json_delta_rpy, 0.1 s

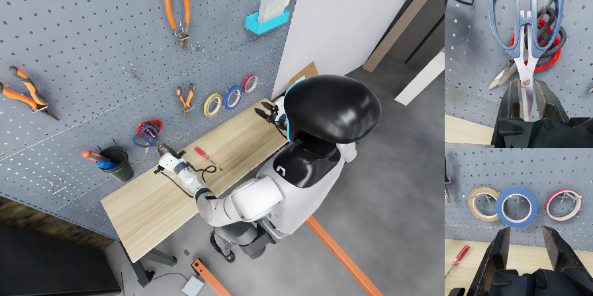R 315 -217 219, 98 17 -2, 17 -98 0, 42. L 404 210 196, 98 11 15, 5 -92 38, 18. Camera -74 287 835, 44 -34 -83, -61 -79 0

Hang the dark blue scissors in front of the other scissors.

{"right": {"grip": 0.52}, "left": {"position": {"x": 1.9, "y": -0.6, "z": -2.7}, "grip": 0.00}}
